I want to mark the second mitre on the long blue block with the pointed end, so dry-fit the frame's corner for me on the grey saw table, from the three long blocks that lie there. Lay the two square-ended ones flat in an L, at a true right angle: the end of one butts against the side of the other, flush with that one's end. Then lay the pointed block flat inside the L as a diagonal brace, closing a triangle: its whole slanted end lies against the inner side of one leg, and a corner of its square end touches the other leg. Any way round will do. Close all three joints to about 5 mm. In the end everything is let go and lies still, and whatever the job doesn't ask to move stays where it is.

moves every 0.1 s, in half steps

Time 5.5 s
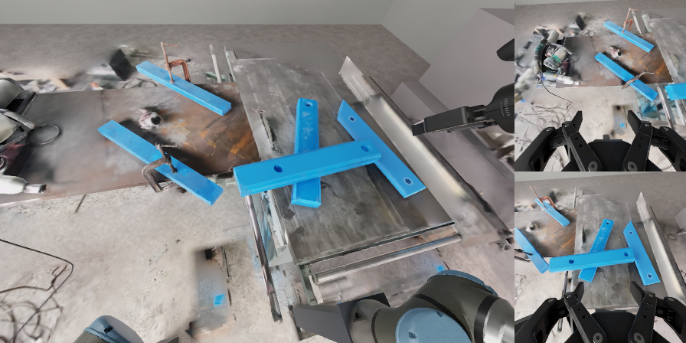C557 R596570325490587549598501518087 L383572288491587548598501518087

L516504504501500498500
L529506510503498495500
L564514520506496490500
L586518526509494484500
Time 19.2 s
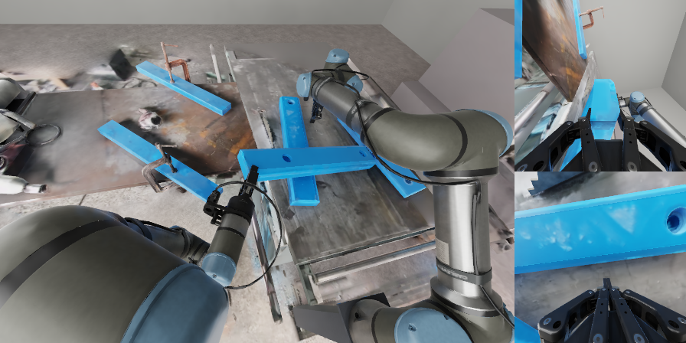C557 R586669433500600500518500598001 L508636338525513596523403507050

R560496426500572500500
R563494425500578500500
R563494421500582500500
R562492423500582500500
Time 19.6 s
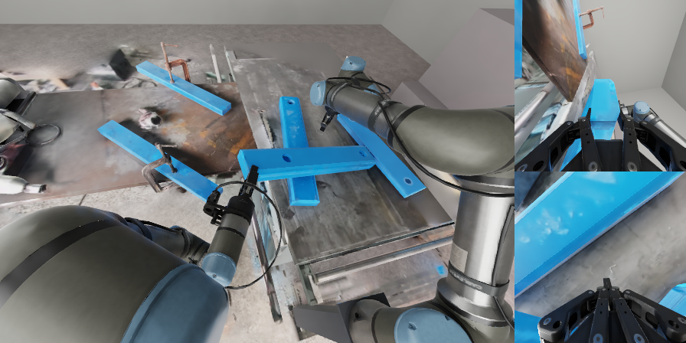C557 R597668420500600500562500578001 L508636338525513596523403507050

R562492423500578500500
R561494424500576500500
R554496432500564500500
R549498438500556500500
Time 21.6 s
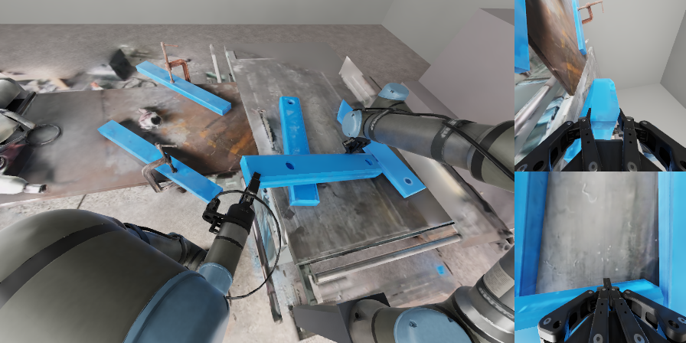C557 R617667383500600500597500524001 L510637331530513594523403506050

R528502433500508500500 L510510462499508497490
R529502432500508500500 L511512460501508498490
R531504425498508499500 L510514458501508498490
R532504424500508500500 L510514458501508498490
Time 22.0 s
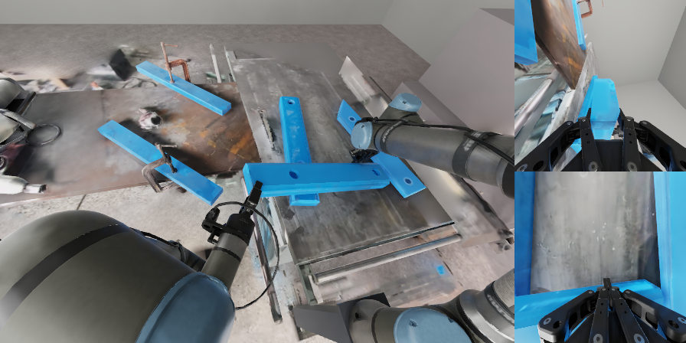C557 R621668370499600500598501520001 L512638324535512593522403504050

R531504421500510500500 L511514456499510497490
R533504422500510500500 L514516455499510497490
R534504420498510499500 L516518456499510497490
R535504418498508499500 L516518456499510497490
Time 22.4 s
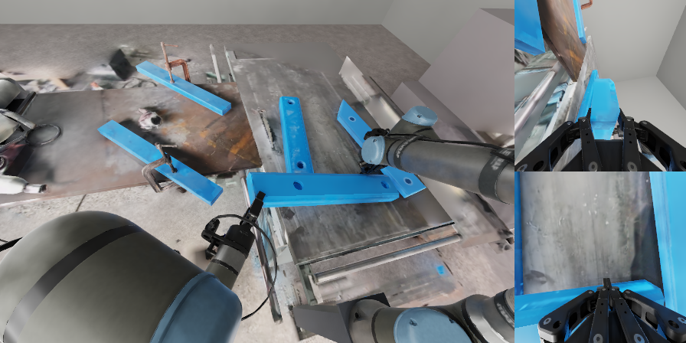C557 R626668358499600500599501515001 L514640317540511591521402503050

R536504419498510499500 L517518457499510497490
R537504422501510498500 L520518456499508497490
R541504427501510498500 L525520459501508498490
R540504429500508500500 L524520461501508498490
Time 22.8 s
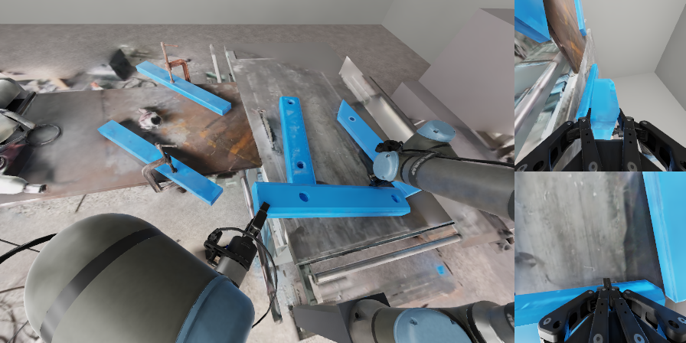C557 R633668343500600500600500508001 L518643309546510588519402502050

R544504435498508499500 L526518466499508497490
R543504437498508499500 L529516468499508497490
R543504444500506500500 L532516472499506497490
R543504448500506500500 L533516475501506498490
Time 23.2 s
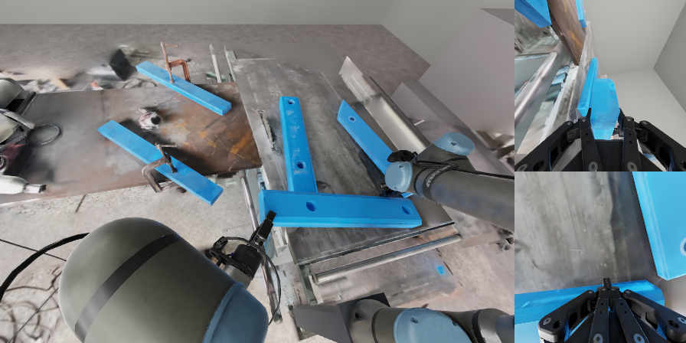C557 R640669333500600500600500504001 L523646304550510586518402501050

R541504456 L532514479499506497490
R538504462498506499500 L530512483499506497490
R534504469 L526512487
R531504474 L525510489
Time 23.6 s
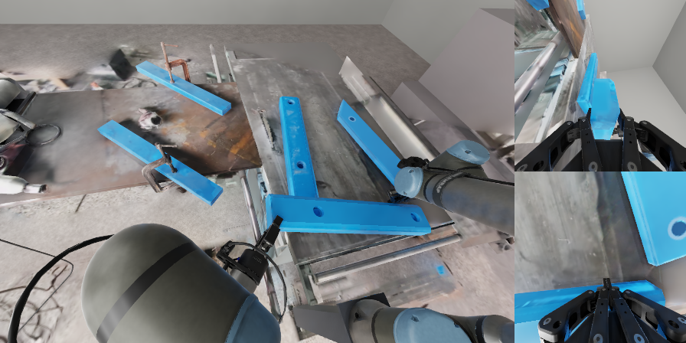C557 R646669327499600500600501502001 L528647301552509585516401501050

R522504481 L516508493500502500490
R517502487500502500500 L512506495
R507502492 L504506498
R506502494 L504506498
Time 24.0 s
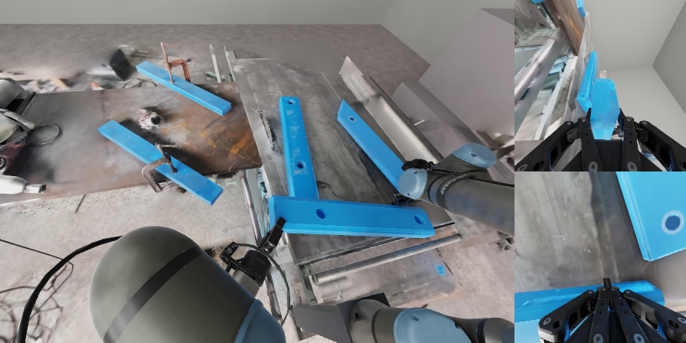C557 R649669325499600500600501501001 L530648300553509584516401500050

R502502497 L501506498
R502502497 L501504498
R502502497
R502502497
R502502497
R502502497
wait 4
R500490509 L500504500
R499478518 L498506499501500498490
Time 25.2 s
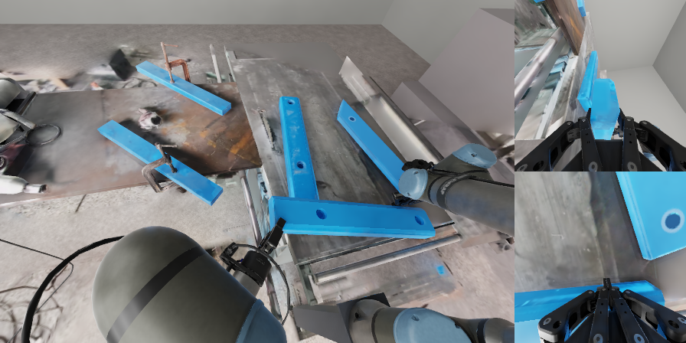C557 R649669325499600500600501501001 L530648300553509584516401500050

R499458522500500500540 L497514501500500496490
R499444518501500498540 L496520502
R499436513501500498540 L495528502499500493490
R500434509503500499540 L495532502500500491490
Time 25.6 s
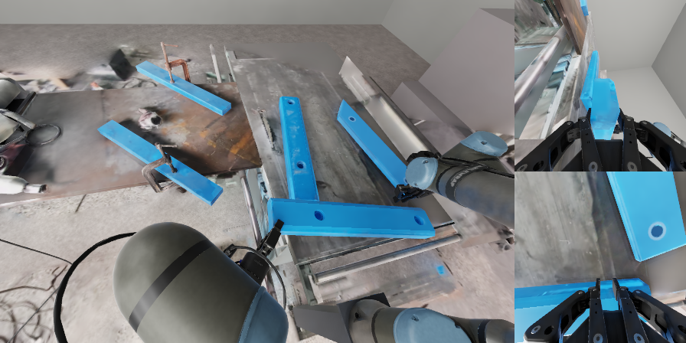C557 R649660327500600499600500501033 L529653300553508584513401501050

R494432506502500501534 L493538501500500491490
R491432504502502501521 L494538503500500491490
R474438501500504500508 L493542501500500491490
R461444496502508501500 L495544502500500491490
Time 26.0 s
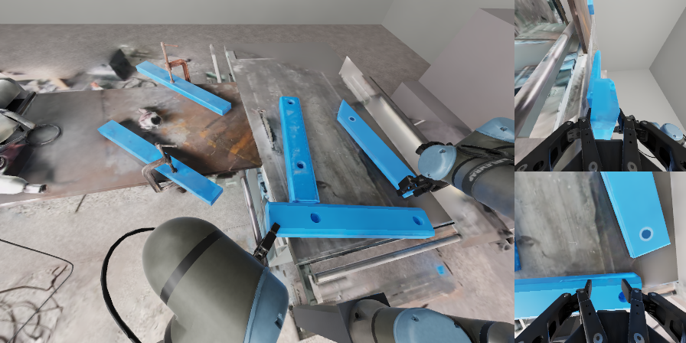C557 R646649327500600499600500499060 L528660300554505584508400500050

R436458487502512501500 L495540502500500491490
R423468482502514501500 L496538502500500491490
R410482477500516500500 L496532502499498493490
R412486478500516500500 L497528501501498494490
